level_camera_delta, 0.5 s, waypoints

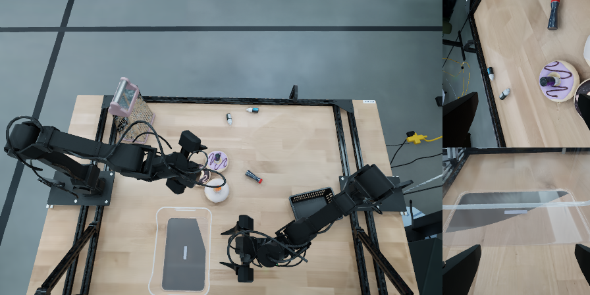R 13 968 95, -89 45 4, 4 0 100, 79. L -62 845 341, 64 64 42, -32 73 -60, 79. Camera 1034, 0 91 41, 100 0 0

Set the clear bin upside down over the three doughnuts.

R496504492500499500501 L500500500500500500501
